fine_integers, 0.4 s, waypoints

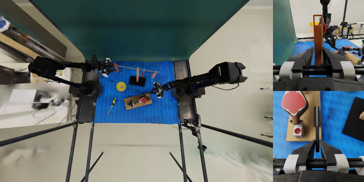R -19 -143 54, -19 69 -70, 97 26 -1, 8. L 153 182 216, -12 -99 11, -99 12 -2, 18. Camera -158 7 802, 20 0 -98, 1 -100 0
-1947,-14283,5417,-14854,-19277,-6177,826,15257,18222,21561,10358,-11929,11765,1825

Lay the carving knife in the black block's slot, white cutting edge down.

-1914,-14309,5371,-14938,-19228,-6147,0,14287,17889,21419,10127,-11783,11531,588
